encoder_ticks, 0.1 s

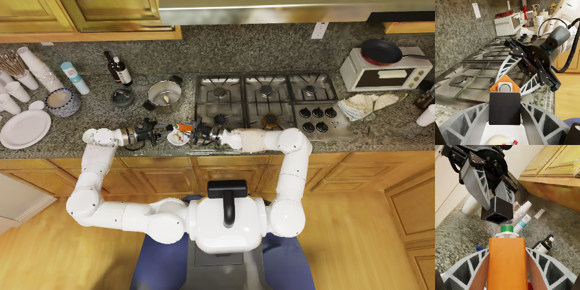R joints 9 -72 -41 -87 48 -37 -23, 487 214 142, 25 97 4, 71 -21 67, 34. L joints 132 8 -119 -82 -75 -15 -67, 459 275 166, 39 -86 -33, -92 -35 -19, 30. Camera -160 18 1092, 49 1 -87, 0 -100 -2
2153,1230,1577,1057,2597,1626,1790,34,3547,2135,692,1111,1194,1873,1291,30

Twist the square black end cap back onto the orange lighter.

2153,1230,1577,1057,2597,1626,1790,20,3549,2137,692,1113,1191,1870,1289,16
